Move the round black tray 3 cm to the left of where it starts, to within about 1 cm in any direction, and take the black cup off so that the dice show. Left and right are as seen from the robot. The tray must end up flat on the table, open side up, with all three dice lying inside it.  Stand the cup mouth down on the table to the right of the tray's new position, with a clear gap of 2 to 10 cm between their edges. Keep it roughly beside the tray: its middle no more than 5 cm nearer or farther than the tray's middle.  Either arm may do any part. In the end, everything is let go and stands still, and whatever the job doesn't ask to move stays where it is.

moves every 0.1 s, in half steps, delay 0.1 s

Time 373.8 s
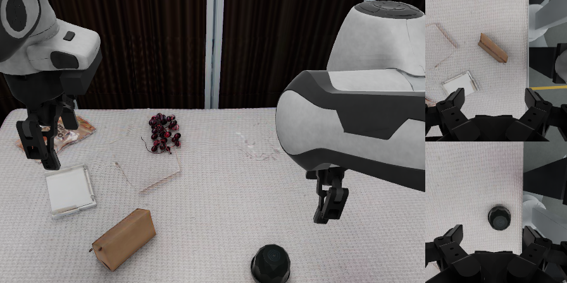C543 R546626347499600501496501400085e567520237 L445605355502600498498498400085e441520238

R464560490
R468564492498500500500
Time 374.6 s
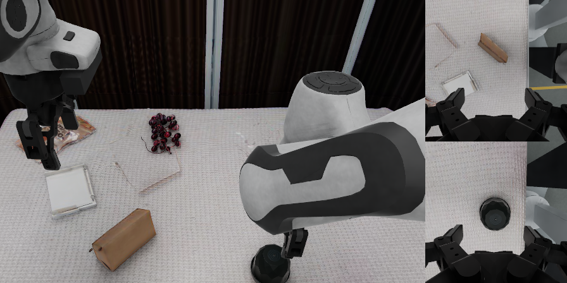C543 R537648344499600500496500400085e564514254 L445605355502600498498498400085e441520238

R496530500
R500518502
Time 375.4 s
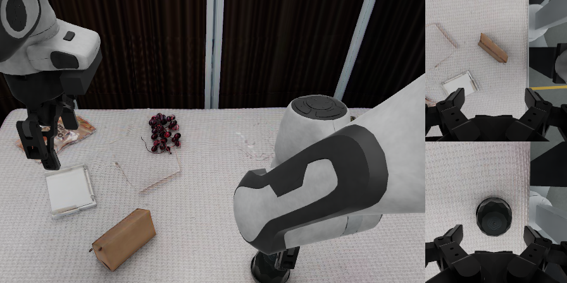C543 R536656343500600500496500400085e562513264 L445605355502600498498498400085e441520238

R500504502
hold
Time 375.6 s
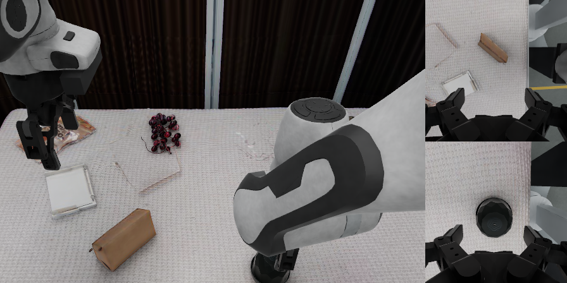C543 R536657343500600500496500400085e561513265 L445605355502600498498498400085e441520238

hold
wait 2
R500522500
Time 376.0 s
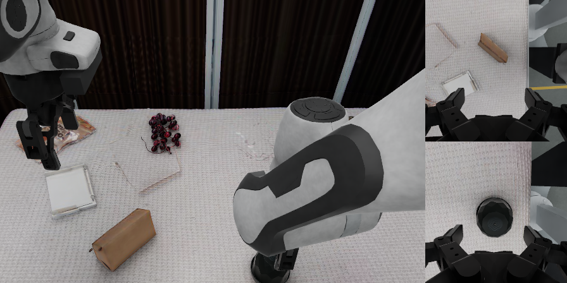C543 R536657343500600500496500400085e561513266 L445605355502600498498498400085e441520238

R498544498
R498538500
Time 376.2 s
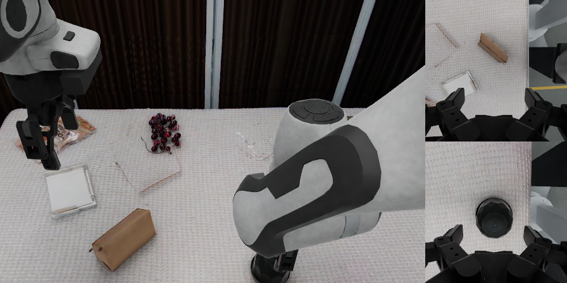C543 R536659343500600500496500400085e561513268 L445605355502600498498498400085e441520238

R500532502
R500524504
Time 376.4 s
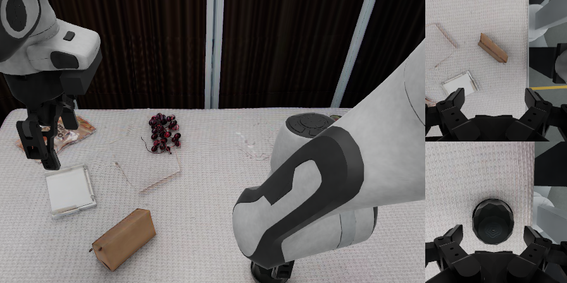C543 R536663343500600500496500400085e560513275 L445605355502600498498498400085e441520238

R498534500
R498532502
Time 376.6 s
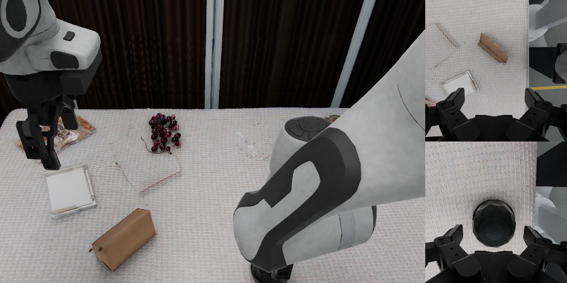C543 R536666343500600500496500400085e559513279 L445605355502600498498498400085e441520238

R500520504
R500514502
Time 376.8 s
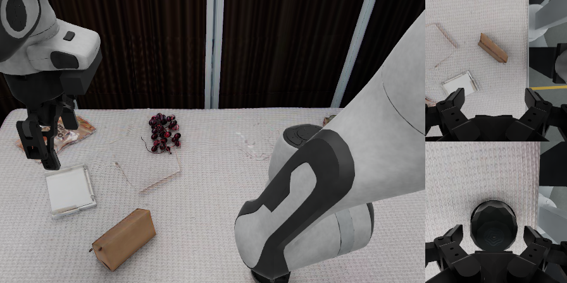C543 R536669343500600500496500400085e559514284 L445605355502600498498498400085e441520238

R500514500
R500510500
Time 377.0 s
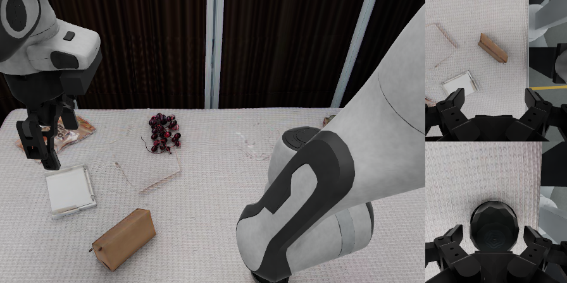C543 R536670343500600500496500400085e559514286 L445605355502600498498498400085e441520238

R500510502
R498512502
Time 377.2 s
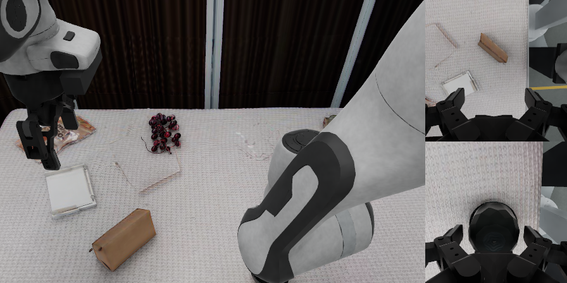C543 R536671343500600500496500400085e559514288 L445605355502600498498498400085e441520238

R498512502
R500508500500500500460
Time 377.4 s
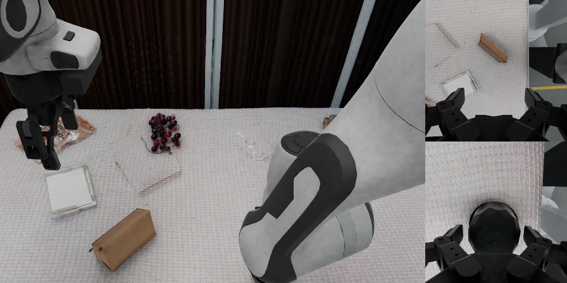C543 R536672343500600500496500400085e559515289 L445605355502600498498498400085e441520238

R502502502500500500460
R502502502500500500460
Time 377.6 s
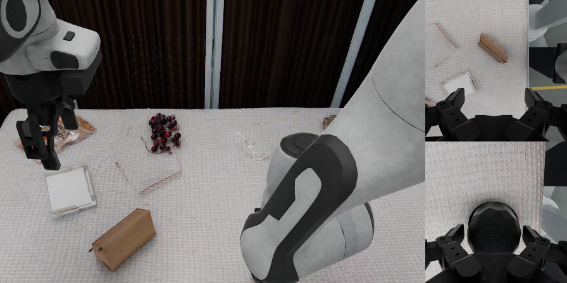C543 R536673343500600500496500400077e559515290 L445605355502600498498498400085e441520238

R502502502500500500460
R502502500500500500460
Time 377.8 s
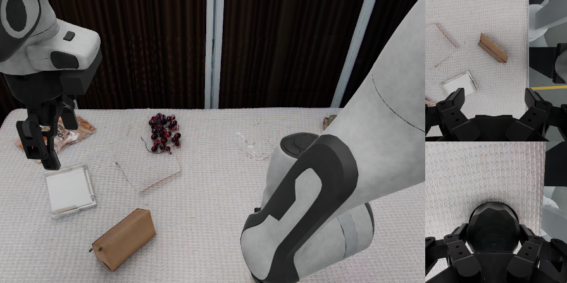C543 R536673343500600500496500400069e559515290 L445605355502600498498498400085e441520238

R502502500500500500460
R502502500500500500460
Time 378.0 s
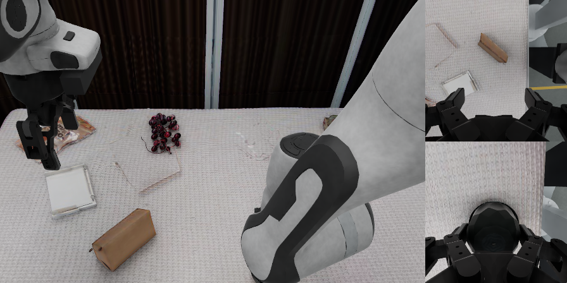C543 R536673343500600500496500400069e559515290 L445605355502600498498498400085e441520238

hold
hold
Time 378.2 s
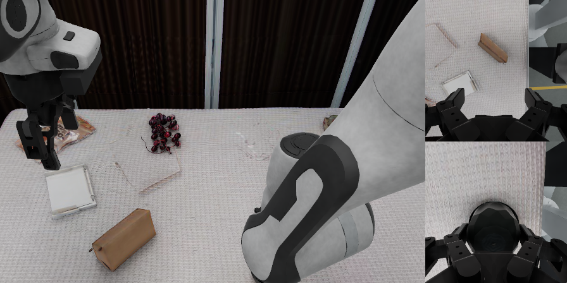C543 R536673343500600500496500400069e559515290 L445605355502600498498498400085e441520238

R496500500
R490498499
R480498499
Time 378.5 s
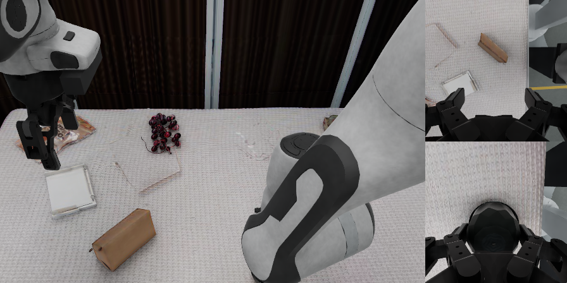C543 R536673343500600500496500400069e559515290 L445605355502600498498498400085e441520238

R470498498
R470498498
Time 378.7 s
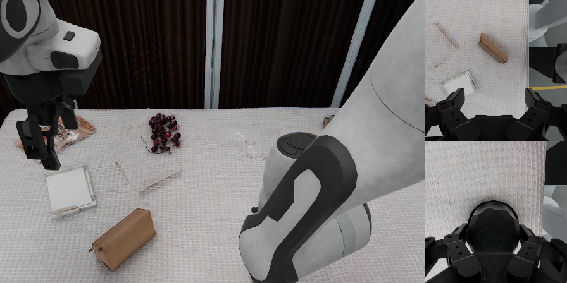C543 R533673343500600500496500400069e558515291 L445605355502600498498498400085e441520238

R472500499
R480500499
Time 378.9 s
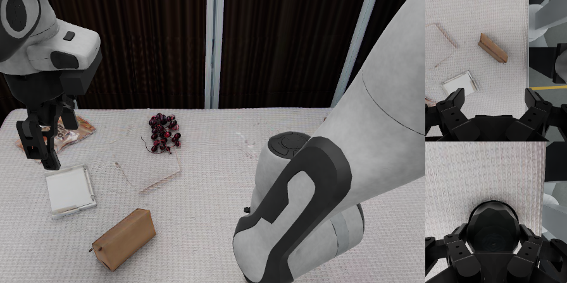C543 R531673343500600500496500400069e558515291 L445605355502600498498498400085e441520238

R484500499
R492494500
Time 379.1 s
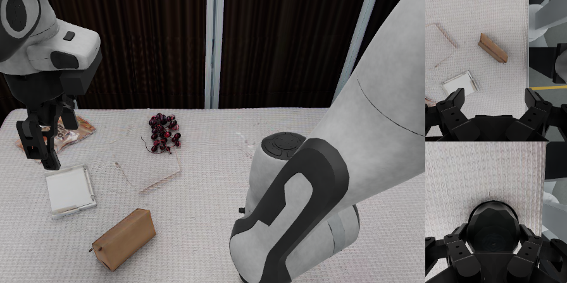C543 R529673343500600500496500400069e557515291 L445605355502600498498498400085e441520238

R496492498
R498476498
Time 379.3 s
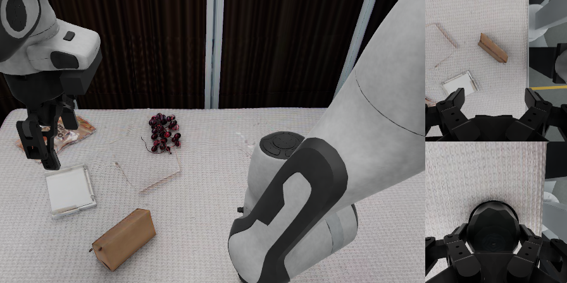C543 R528673343500600500496500400069e557515291 L445605355502600498498498400085e441520238

R500462498
R506450498
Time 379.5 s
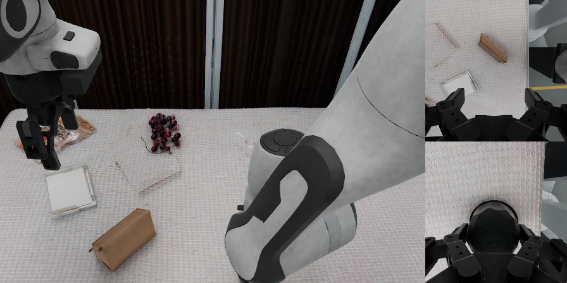C543 R528670343500600500496500400069e557515288 L445605355502600498498498400085e441520238

R510450497
R508470496
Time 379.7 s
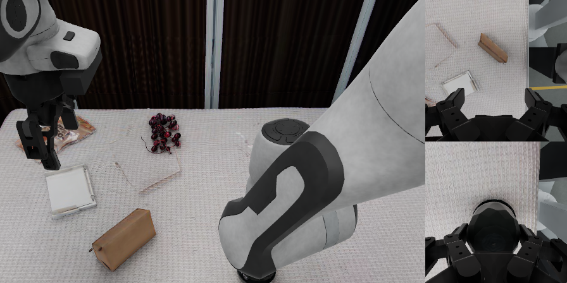C543 R529665344500600500496500400069e558513280 L445605355502600498498498400085e441520238

R502490496
R498502496
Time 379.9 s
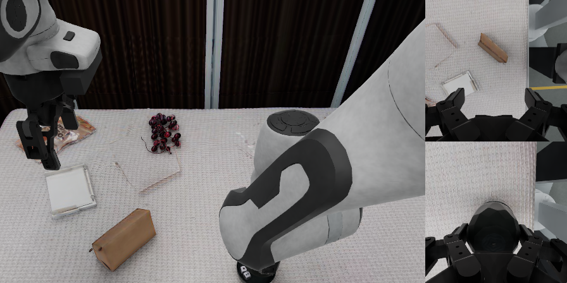C543 R530662343501600500496500400069e558513275 L445605355502600498498498400085e441520238

R498502500
hold
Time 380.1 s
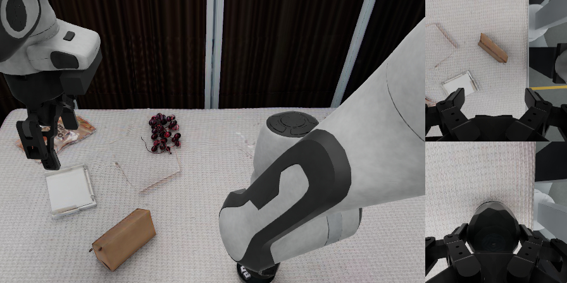C543 R530663343501600500496500400069e558513276 L445605355502600498498498400085e441520238

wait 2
R528498501
R560498501
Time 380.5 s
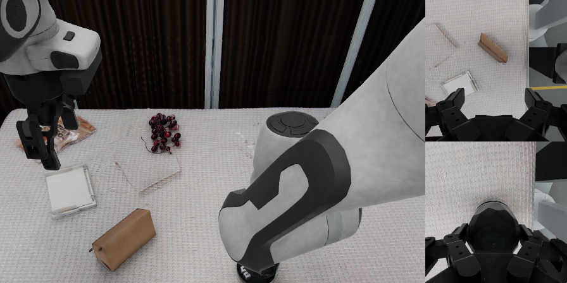C543 R530663343500600500496500400069e559513275 L445605355502600498498498400085e441520238

R556496501
R550502501
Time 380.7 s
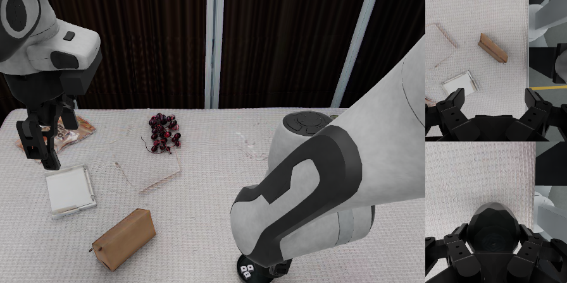C543 R537663343500600500496500400069e560513274 L445605355502600498498498400085e441520238

R550510501
R570514502
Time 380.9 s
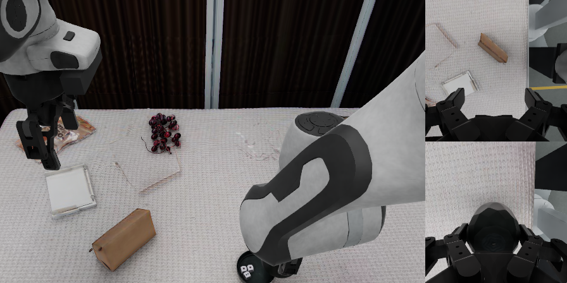C543 R541663343500600500496500400069e561513274 L445605355502600498498498400085e441520238

R568520504
R548522503
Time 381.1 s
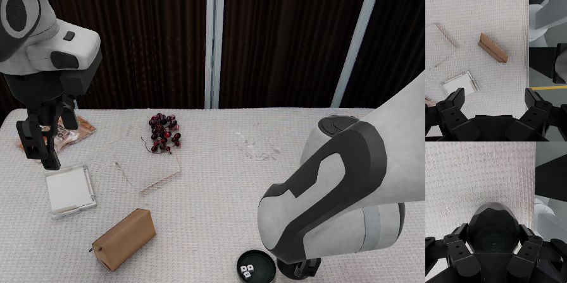C543 R548665344500600500496500400069e562513275 L445605355502600498498498400085e441520238

R542522502
R528514501
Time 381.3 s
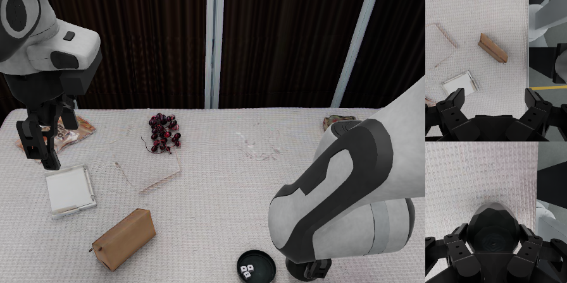C543 R553667344500600500496500400069e562513279 L445605355502600498498498400085e441520238

R518514501
R512518501
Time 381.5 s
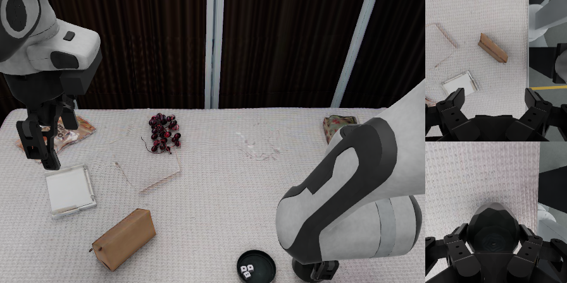C543 R556669344500600500496500400069e563513281 L445605355502600498498498400085e441520238

R514522501
R512518503
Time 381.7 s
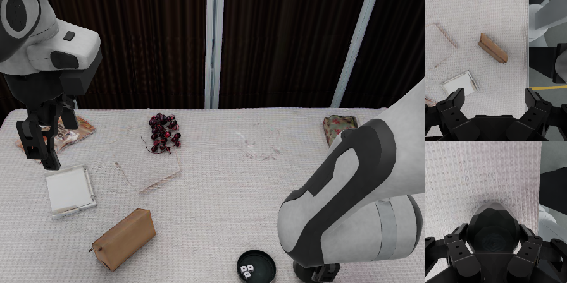C543 R557671344500600500496500400069e563513284 L445605355502600498498498400085e441520238

R508512502
R504512500
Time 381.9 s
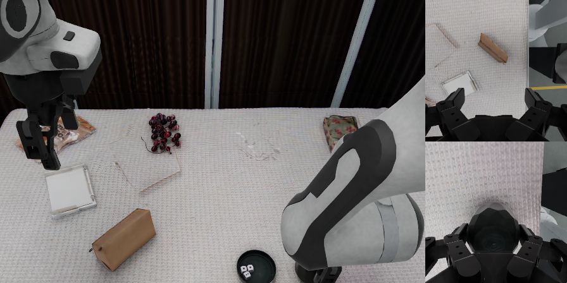C543 R558672344500600500496500400069e564514287 L445605355502600498498498400085e441520238

R502514500
R500514500
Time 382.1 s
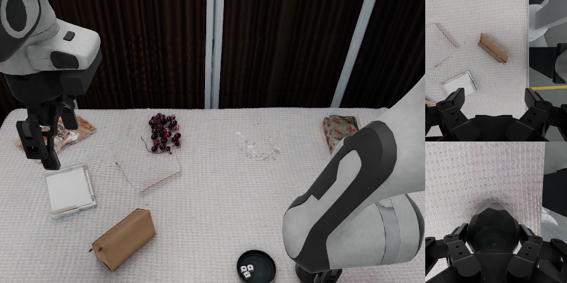C543 R558674344500600500496500400069e564514290 L445605355502600498498498400085e441520238

R500510502
R502504502
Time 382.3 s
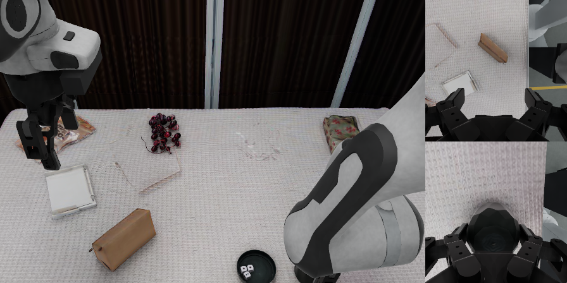C543 R558675344500600500496500400069e565515292 L445605355502600498498498400085e441520238

hold
hold
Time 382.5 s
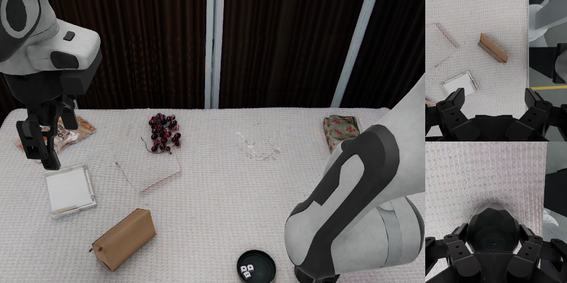C543 R558675344500600500496500400069e565515292 L445605355502600498498498400085e441520238

hold
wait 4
R502502502500500502516
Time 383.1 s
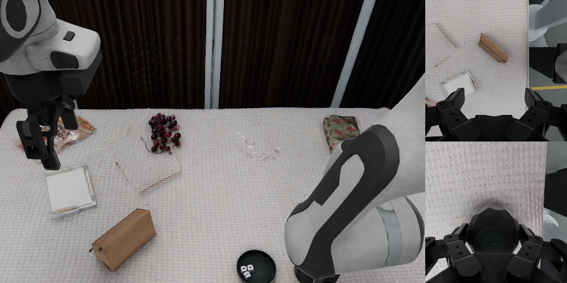C543 R558675344500600500496500400069e565515292 L445605355502600498498498400085e441520238

R502502502500500502516
R502496502500500500516
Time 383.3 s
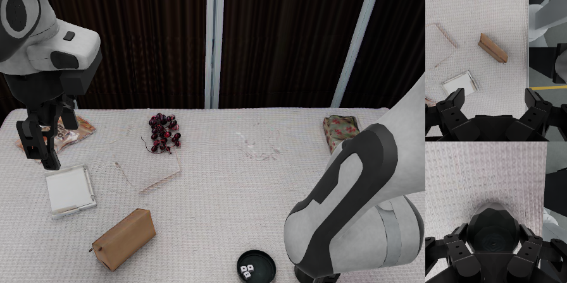C543 R558675344500600500496500400072e565515292 L445605355502600498498498400085e441520238

R500490500500500500510
R500454498
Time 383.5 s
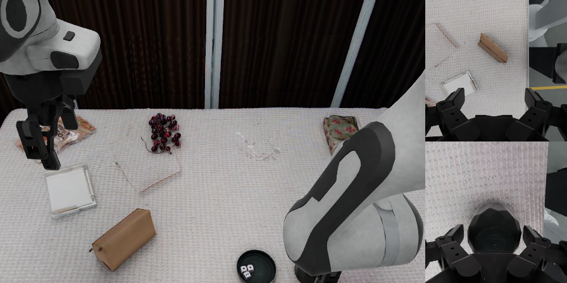C543 R558675344500600500496500400084e564515291 L445605355502600498498498400085e441520238

R500422498
R496392496
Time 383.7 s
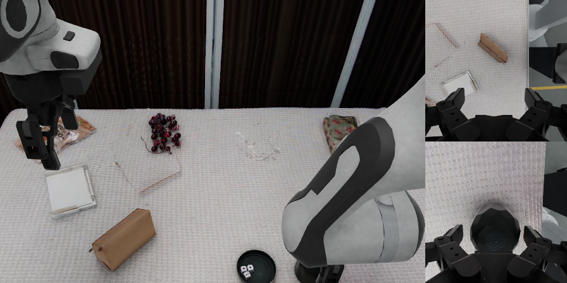C543 R559670345500600500496500400085e564514283 L445605355502600498498498400085e441520238

R498388492
R500436494
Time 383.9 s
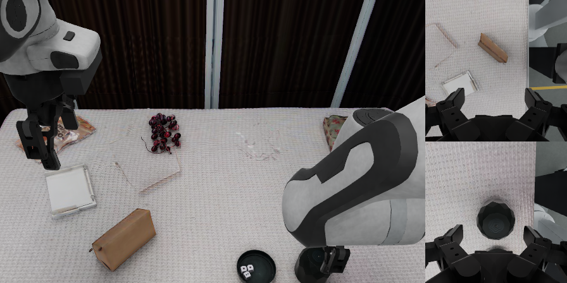C543 R558658345500600500496501400084e563513266 L445605355502600498498498400085e441520238

R498482496
R496514496
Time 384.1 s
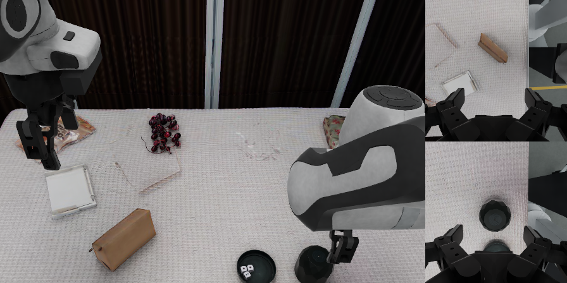C543 R559652344501600500496500400084e562514255 L445605355502600498498498400085e441520238

R496506500
R496494500
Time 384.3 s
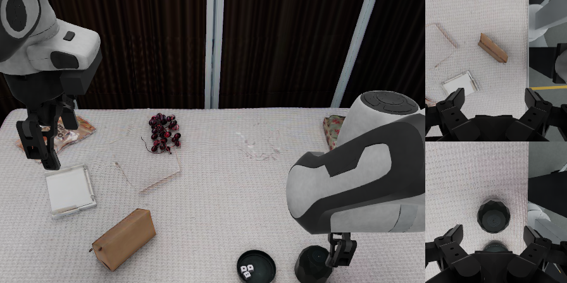C543 R559654344500600500496500400084e563513257 L445605355502600498498498400085e441520238

R498498498
hold
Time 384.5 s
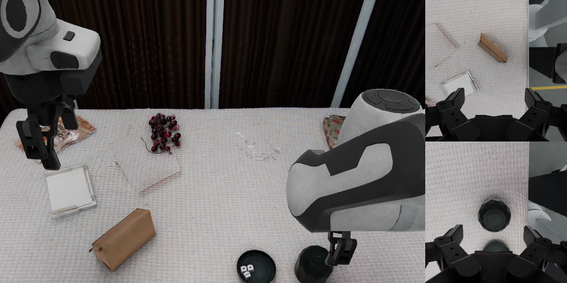C543 R558653344500600500496500400084e563514257 L445605355502600498498498400085e441520238

hold
hold
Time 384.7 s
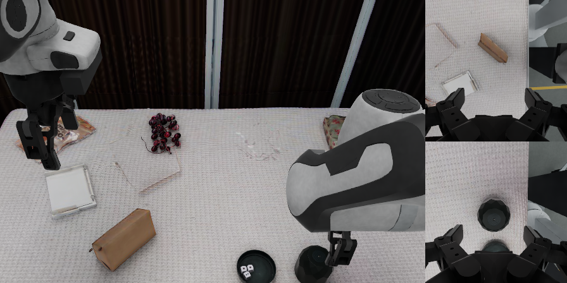C543 R558653344500600500496500400084e563514257 L445605355502600498498498400085e441520238

hold
hold
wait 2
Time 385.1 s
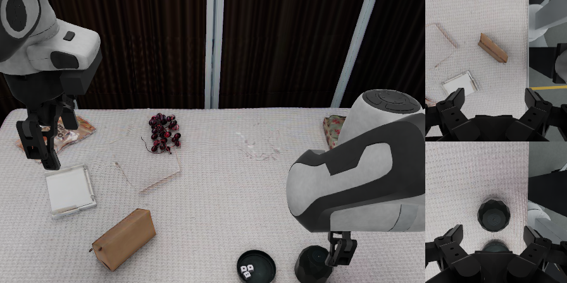C543 R558653344500600500496500400084e563514257 L445605355502600498498498400085e441520238

hold
hold
